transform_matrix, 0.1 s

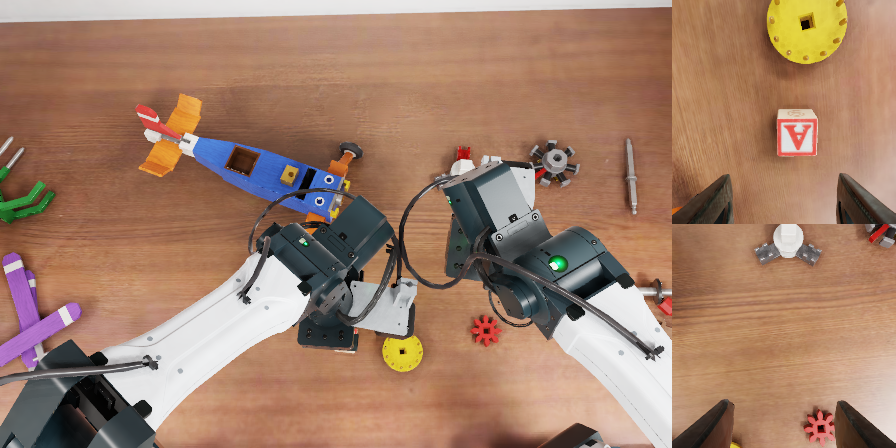R 271 -157 190, 48 -5 -88, -15 -99 -2, 50. L 198 12 97, -3 -19 -98, -99 13 0, 52. Camera 24 20 904, 36 0 -93, -3 -100 -1
right matrix: 0.866 -0.145 0.478 0.271 -0.136 -0.989 -0.054 -0.157 0.481 -0.018 -0.877 0.190; gripper: 0.050
left matrix: -0.127 -0.991 -0.029 0.198 -0.972 0.131 -0.194 0.012 0.196 0.004 -0.981 0.097; gripper: 0.052

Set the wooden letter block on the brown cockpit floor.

left matrix: -0.119 -0.992 -0.028 0.193 -0.978 0.122 -0.169 0.017 0.171 0.007 -0.985 0.090
